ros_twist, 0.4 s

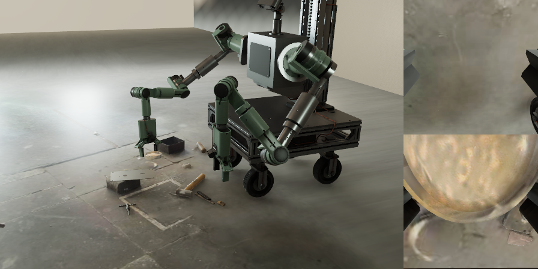R 534 -245 118, 1 13 -99, 94 34 5, 75. L 411 445 294, -2 -5 -100, -1 -100 5, 75. Camera 930 1680 946, -32 -88 -34, -94 34 0

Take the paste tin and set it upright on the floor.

right_twist: {linear: {x: -0.031, y: 0.227, z: 0.041}, angular: {x: 0.15, y: -0.02, z: -0.10}}
right_gripper: {position: 0.068}
left_twist: {linear: {x: 0.079, y: -0.228, z: -0.087}, angular: {x: -1.01, y: 0.05, z: -0.06}}
left_gripper: {position: 0.067}
